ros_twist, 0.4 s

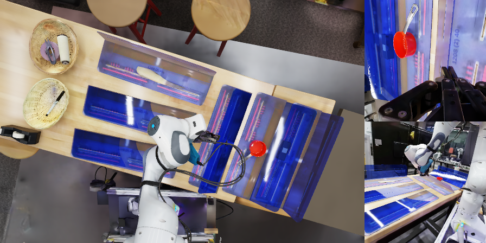R 419 -257 90, -26 -71 -66, 20 63 -75, 3. Camera 650 -110 1101, -16 0 -99, 0 -100 0

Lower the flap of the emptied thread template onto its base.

twist: {linear: {x: 0.008, y: 0.023, z: -0.040}, angular: {x: -0.33, y: 0.12, z: 0.00}}
gripper: {position: 0.000}
